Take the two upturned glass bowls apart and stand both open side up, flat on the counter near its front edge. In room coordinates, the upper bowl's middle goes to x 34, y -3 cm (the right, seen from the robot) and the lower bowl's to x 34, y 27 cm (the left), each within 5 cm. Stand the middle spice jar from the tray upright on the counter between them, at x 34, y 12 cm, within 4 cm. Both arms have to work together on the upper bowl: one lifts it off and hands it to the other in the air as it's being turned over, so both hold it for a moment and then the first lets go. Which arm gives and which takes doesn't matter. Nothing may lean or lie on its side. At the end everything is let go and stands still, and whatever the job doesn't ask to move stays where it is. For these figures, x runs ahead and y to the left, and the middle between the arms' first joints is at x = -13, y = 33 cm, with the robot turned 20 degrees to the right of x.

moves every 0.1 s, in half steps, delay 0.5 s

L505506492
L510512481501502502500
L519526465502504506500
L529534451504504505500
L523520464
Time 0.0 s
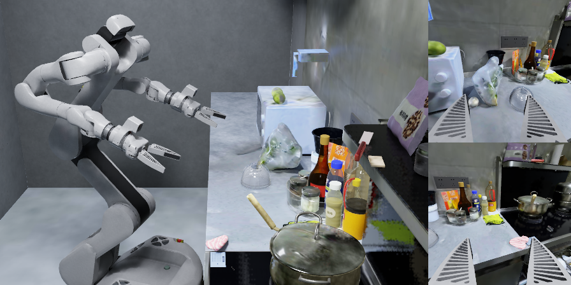C520 R467664632588534467466497406119e327618715 L513665756589535470468500405119e359616812

L524522461501504504500
L528532454502504506500
L535536445504504505500
L524520466
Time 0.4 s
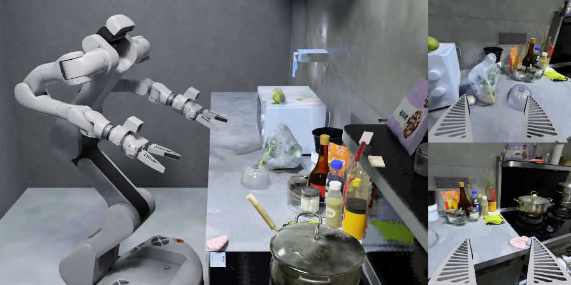C520 R467664632588534467466497406119e327618715 L516670750587538469466500406119e363624812

L524520466503504503500
L528532455503504508500
L535536445503502509500
L526518467
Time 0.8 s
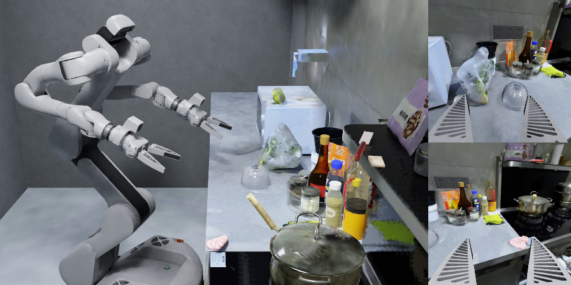C520 R467664632588534467466497406119e327618715 L520675742585541467464500407119e371635811

L526518467504500505500
L529532457506500511500
L531532450506500511500
L526516467504500505500
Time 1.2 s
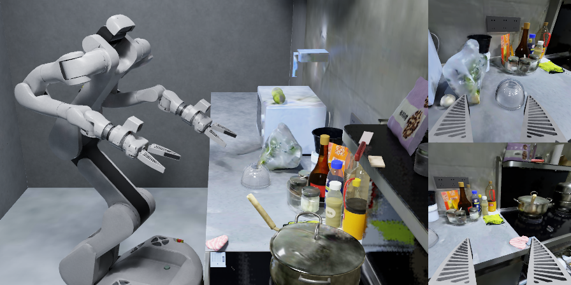C520 R467664632588534467466497406119e327618715 L525683732582547466461500408119e383647806

L523514475502500506500
L519516476503500508500
L516514475502500506500
L515510482503500503500
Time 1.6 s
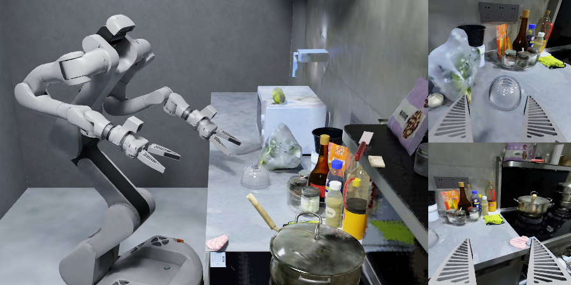C520 R467664632588534467466497406119e327618715 L529689724578553467461500408119e395656799

L512510485503498503500
L510508488503498503500
L509506490
L508506493501500502500
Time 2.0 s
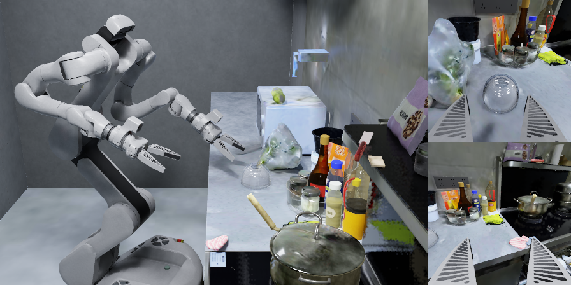C520 R467664632588534467466497406119e327618715 L532692719576557467460500408119e404661793

L505506492
L505506492501500504500
L505506492
L504502494
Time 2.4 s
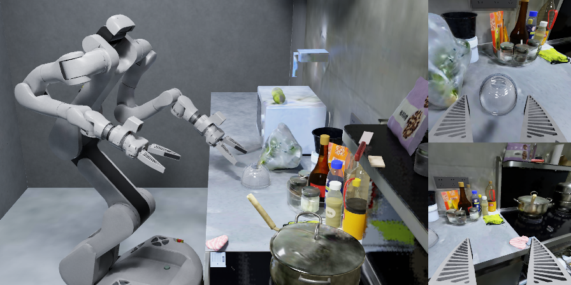C520 R467664632588534467466497406119e327618715 L534694716575559469461501408119e408663789

hold
hold
hold
L512508498
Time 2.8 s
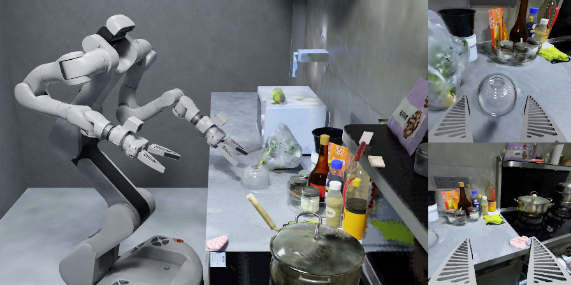C520 R467664632588534467466497406119e327618715 L535695715573560469461500408119e410663787

L521516494
Re480498475 L538528488
Re476498470 L551538481
L548536480
L541528479
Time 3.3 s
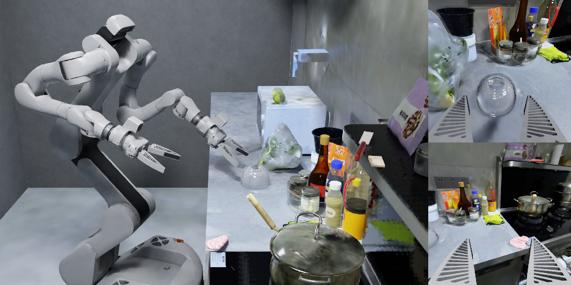C520 R467664632588534467466497406119e327618714 L536696714573561469461500408119e412664786

L528518483
Re483498476 L517510487
Re484498478 L508502493498500501460
L503500497498500501460
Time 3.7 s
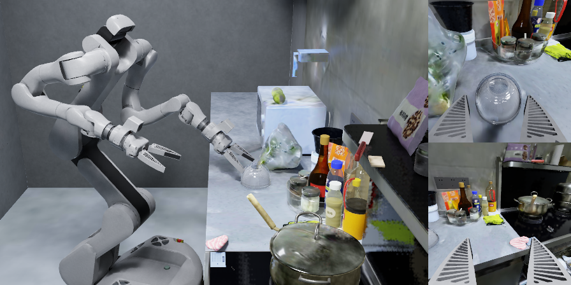C520 R467663632588534467466497406119e325618712 L543702713573561470461501408119e416664785

L501500497498500501460
L500500500500500500460
L500502500500500500460
L500500500500500500460
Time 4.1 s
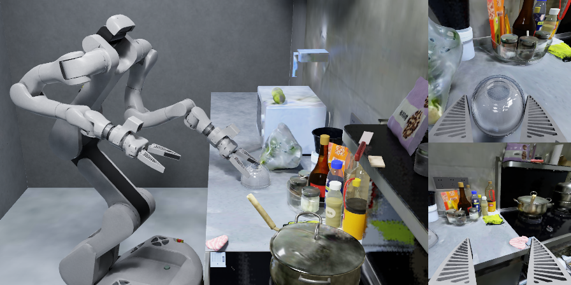C520 R467664632588535467466496406119e324618710 L548706710574561470461501408099e420665783

R507500502504498499460 L499492498
R514502503506494498460 L499484498
R532504512511486496460 L499466496496502501490
R545506518519482493465 L499448492494502500490
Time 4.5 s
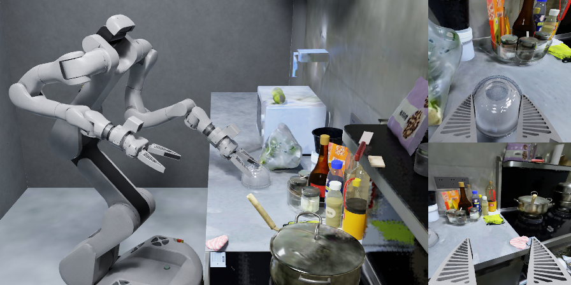C520 R467663632588534467466497406119e323618709 L548706710574561470461501408096e420665783

R559506521523476492474 L500436487487502500490
R567504520524472491495e550604422 L496432484484502502490
R571502521526472488500 L496434482480502503490
R572502523526472488500 L494436479476502505490
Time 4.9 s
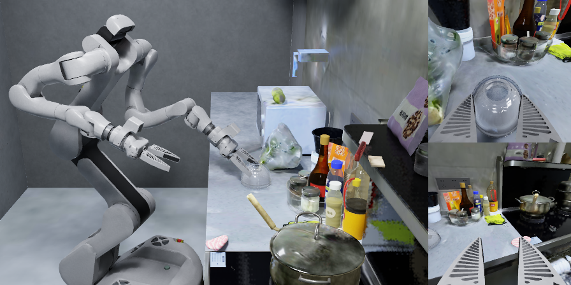C520 R469664633590535473470501405066e325624706 L547704710573561469461500408096e421665782

R571504521527472488500 L494448479472502506490
R571502521527472488500 L493456475469504507490
R564504519527476492500 L491466476467504508490e488500502
R558502519530480495500 L491470476467504508490e483500506
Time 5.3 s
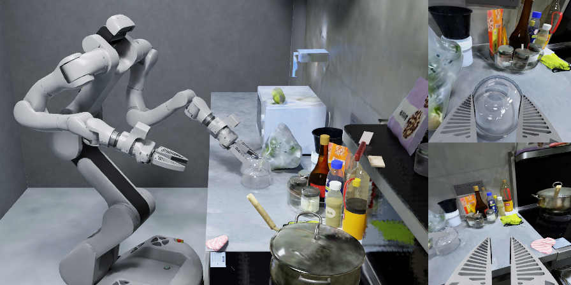C520 R481666637595532495488520403039e334640694 L547692708571559462460490409096e422665780

R547502523533488498500 L494476483469502507490
R539504524535492502500 L492478477468502505490
R533506531538494505500 L489480476466504506490
R531508533539496507500 L490480478467504508490e484498510
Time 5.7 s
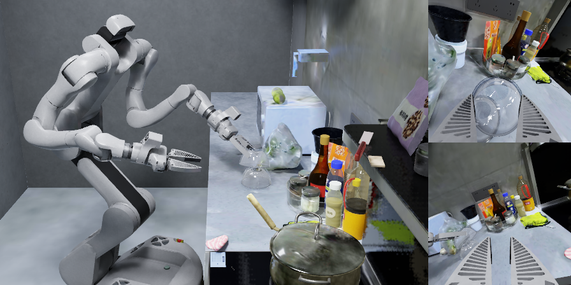C520 R492668641595525516506538408039e345653681 L545685704567555451459472413096e421665777

R531506533541496506500 L491480480467504508490e488500515
R529506534541496506500 L494482483469502507490
R529506532541496506500 L492482484469502507490
R530506529539498507500 L490476478467504508490e492498514
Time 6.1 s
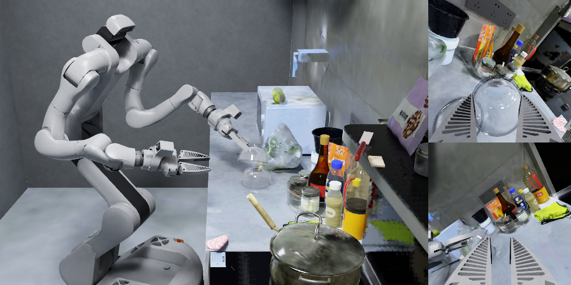C520 R500670645594519529513559420039e358660674 L544680700564545438459451423096e418665777

R529506528539498507500e540506498 L492478479467504508490e496500523
R528504530540496505500e530504493 L495488487471502508490
R526512531539496507500 L492484484469502507490
R528508535539496507500 L491478480467504508490e496500518
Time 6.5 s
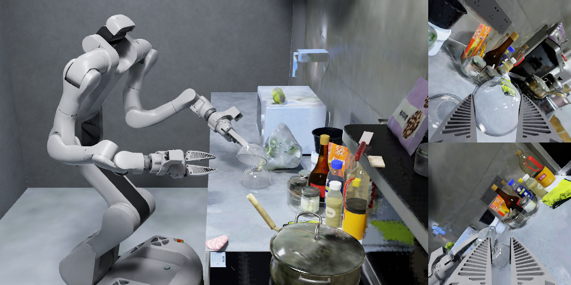C520 R505672651592515536511580440039e369663674 L542676696560533427461433437096e415665778

R529502534541496506500e532502499 L491478482467504508490e501500527
R531504531541496506500e521502492 L495488487470502507490
R527514528537496508500 L491482480469504507490
R528510530539496507500 L490478478467504508490
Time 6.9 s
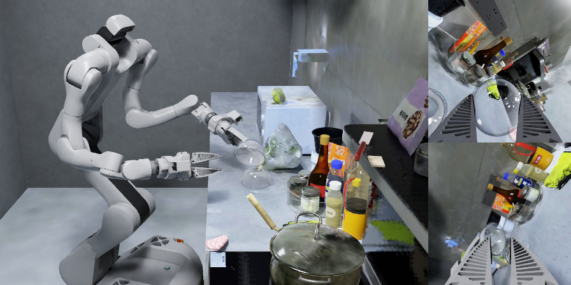C520 R511675657591508541506595468039e378665675 L540672691556517419465417458096e413664780

R519500527524496502500e502500493 L496484489478502504490e507500525
R517498524520498501500e488500485 L500486494484500504490e509500535
R514508516521498505500 L495494493484502504490
R514514520524496506500 L495494491484502504490
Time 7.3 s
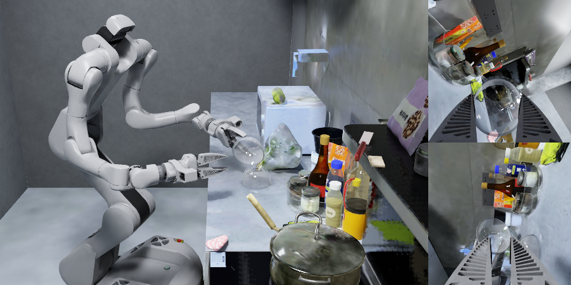C520 R516677662590500543502600496039e384665676 L538668687553502415469407479096e413664783

R511502517514498503500e490500484 L495490493490502502490
R509498520511498500500e480500482 L498486494490500502490e507500519
R505506509510498503500 L497486492488502502490e508500523
R506506511511498502500 L497498497492502501490
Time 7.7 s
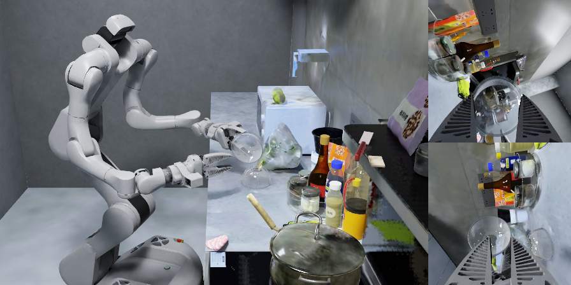C520 R519677666590494544500599513039e385665675 L537665685552492415472404492096e414664785

R510502516511498502500 L497492497492500501490
R508496516511498500500e493500488 L498488494492500501490
R508496516509496501500e491500482 L497488492492500501490e507500512
R507504508508498504500 L497488492490502502490e510500516
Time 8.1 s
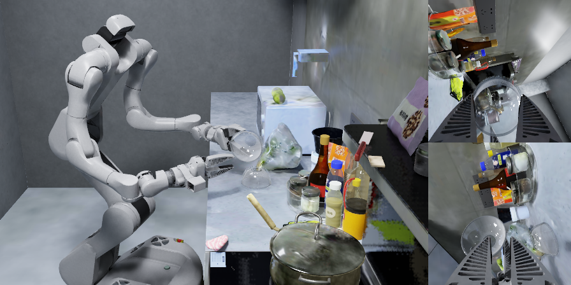C520 R521678668590491544497597525039e385665673 L536664684552486416474403501096e415664786

R505504509
R503498508
R503496508 L498492501
R503496508 L498492501
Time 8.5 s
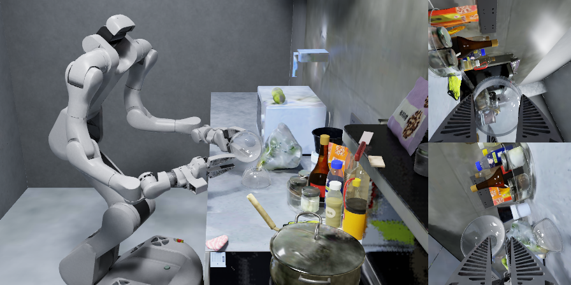C520 R523678670589489544496595532039e385665673 L536663683552482416475403505096e416664787

R503496508 L500494500
R503496508
R502498506
hold
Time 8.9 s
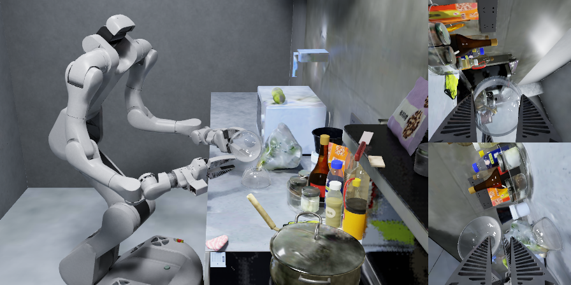C520 R523679670589489543495594534039e384665672 L536663683551481416476403508096e417664789

hold
hold
hold
R510498505
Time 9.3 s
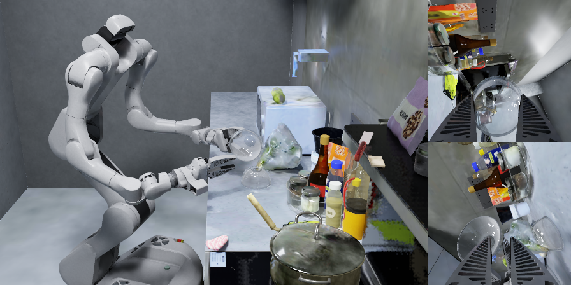C520 R523679671589489544495594534039e384665672 L536663683551480416476403508096e417664789

R520498508
R535496513
R545498518
R542496516
R537496514e518500498 Le503498514
R525500510e511500496 Le504498516
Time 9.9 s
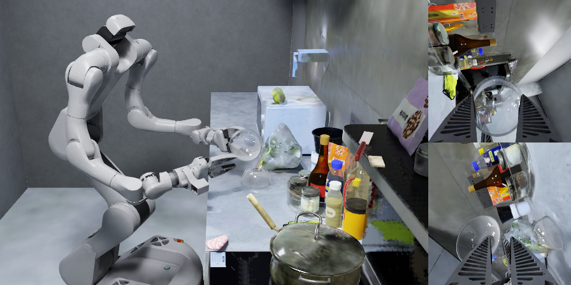C520 R525678672589489544495594535039e385665672 L536663683551480416476403508096e417664789

R515500501 L501508502
R508500499499502498461 L498506501
R503502501500500500461
R501502502500500500481
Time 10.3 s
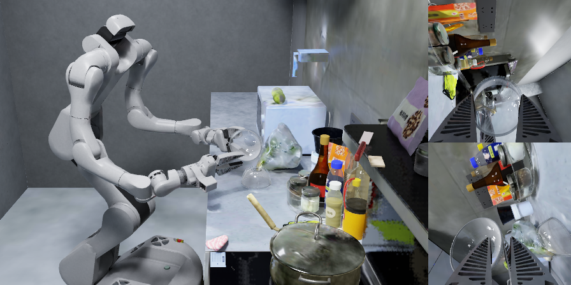C520 R532677675589489544495594535039e390665673 L536662683551479417476403509096e417664789

R500500500500500500495
R500500500500500500495
R500500500500500500495
hold
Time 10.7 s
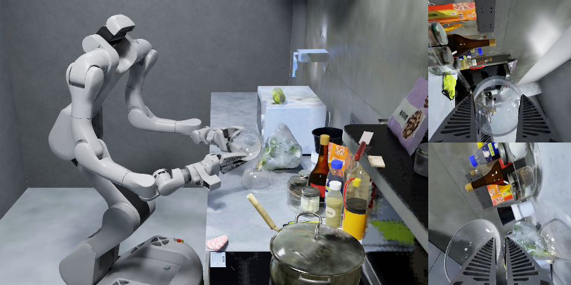C520 R535677676589489544495594535006e392665673 L536662683551480417476403509096e418664791

hold
hold
hold
L499500498500500500525
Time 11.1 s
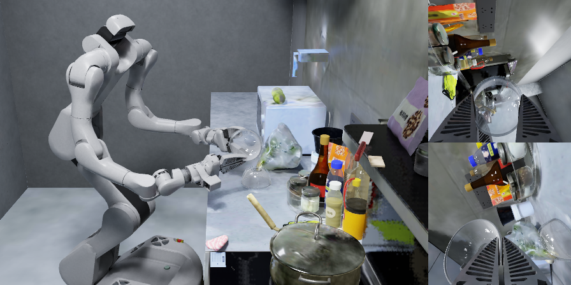C520 R535677676589489544495594535006e392665673 L536662683551480417476403508096e418664791

L499500498500500500525
L500500500500500500523
hold
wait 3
R498500494 L495502510
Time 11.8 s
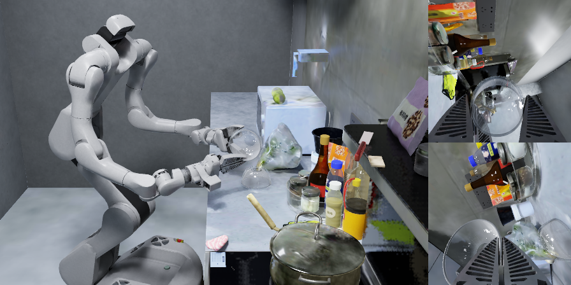C520 R535677676589489544495594535006e392665673 L536662682551480416476403509119e418664791

R497500491 L489506521
R492500479496500499495 L481510535504500499500
R490498467492498501495 L473514544508500497500
R490500455484498502495 L475518543516498496500
R488500451477496502495 L478524540521498494500
R488504449469494503495 L488528532527498492500
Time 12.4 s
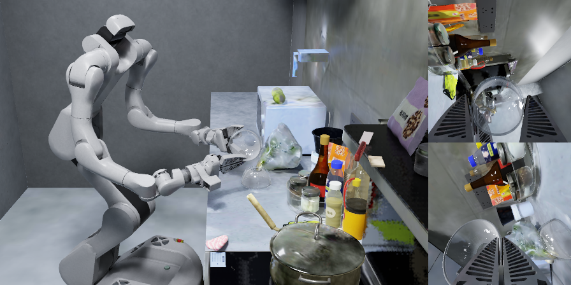C520 R535678676589489544495594535005e392665672 L535663684551480417476403508119e417664792

R489506447465492504495 L494534525533498492500
R489508447461492504495 L501532521537496491500
R491508446461492504495e492486431 L502530518539496490500
R491506446461492504495e489482429 L502528518539496490500
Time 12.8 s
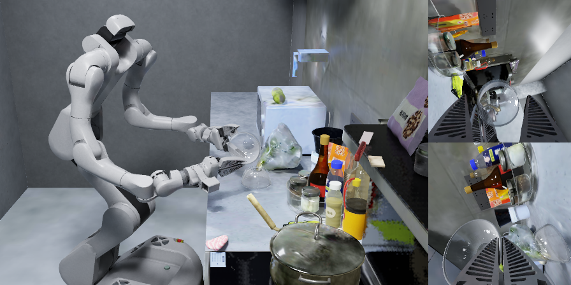C520 R533679669589495546492597525005e392665666 L531666693552486416473404500119e411662798

R490510448460492506495 L502528518537496491500
R490510448460492506495 L502530518537498491500
R490508450461492504495 L504530516537498491500
R491508446461492504495 L503528514537498491500
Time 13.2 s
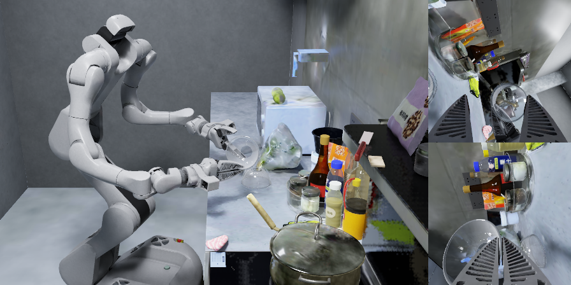C520 R531681660586508550489599503005e391663656 L531672697554501416469407479119e408660803

R491506446461492504495e492470439 L501526515537498491500
R491504446461492504495e490468438 L502526516539496490500
R491508446462492506495 L502526516539496490500
R493506445462492506495 L504526516536498489500
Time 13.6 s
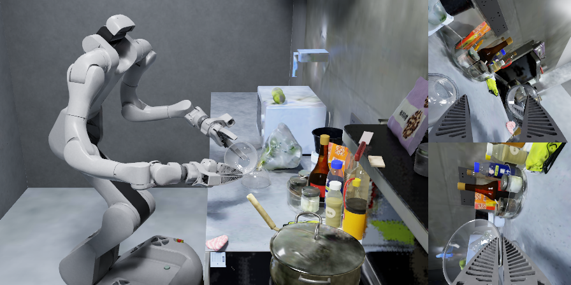C520 R529685649582528550484595472005e390659643 L532678701557521421464420452119e408658806

R490510450460492506495 L506526517536498489500
R491508452461492504495e490466455 L507524519537496491500
R489510453462492506495e487464454 L507522519537496491500
R490508444461492504495 L509520518536498489500
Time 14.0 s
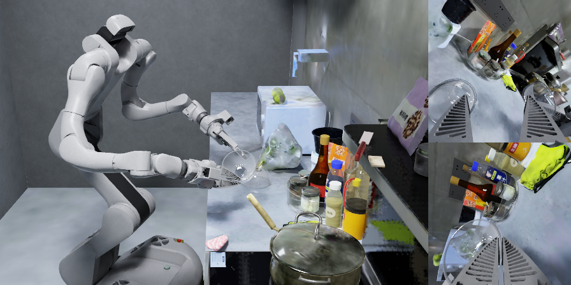C520 R527687640579542546483585451005e390655634 L533683704561536429461435434119e409658808

R493506445461492504495 L509520518536498489500
R496514459463492505495 L509520518534496489500
R495520470468494505495 L510516516531496491500
R497516480477496502495 L509510512523498492500
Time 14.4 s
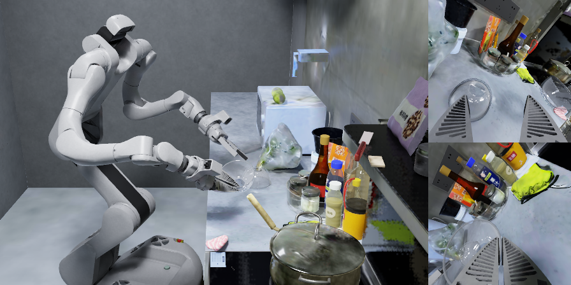C520 R524690629574558535483566427005e389649625 L534691709565550443460460418119e413658808

R498514488484496502495e491486486 L508504510517500494500
R500516494487496500495e491488488 L506506511515498494500
R501512491489498500495 L507504508513498495500
R502508495492498501495 L505504507509500497500
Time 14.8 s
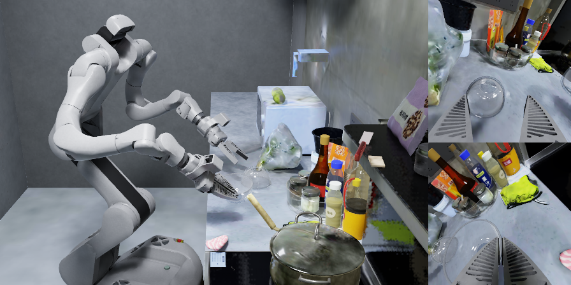C520 R523693621570567524485547413005e388644620 L534695712569557456460480411119e418659807

R500512500492498501495 L505504507508500497500
R501510497492498501495 L505504507508498497500
R502510499 L504504505508498497500
R501510497496500499495 L504504505508500497500e520498503
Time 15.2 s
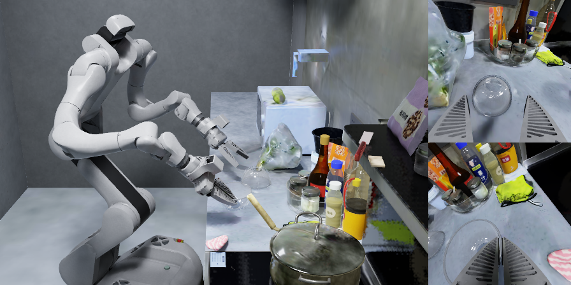C520 R523696618569570518487537408005e387643619 L535697713572559464460492409119e421660806

R501504497 L504502505506500498500e519498506
hold
L501496497
L501498496
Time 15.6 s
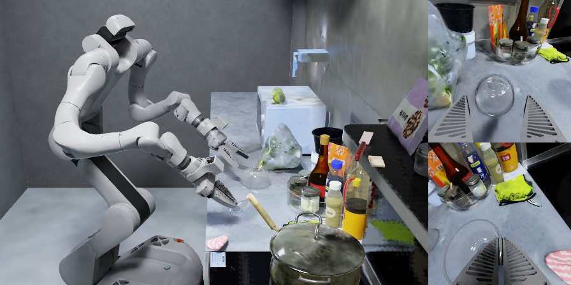C520 R522699618568572516487532406005e387643619 L536698714573560467461498408119e423660806

L501498496
hold
hold
hold
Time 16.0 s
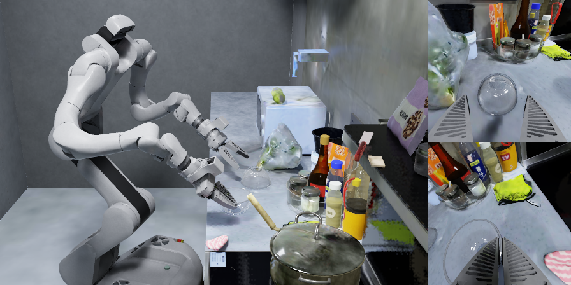C520 R523699618568572515487531406005e387643619 L536699716573560469461501408119e424660806

hold
R500504500 L509508497
R500506500 L519518493
R501512502 L535530485
R501518502 L549540482
R500522500 L550536486
R498520501 L545528488
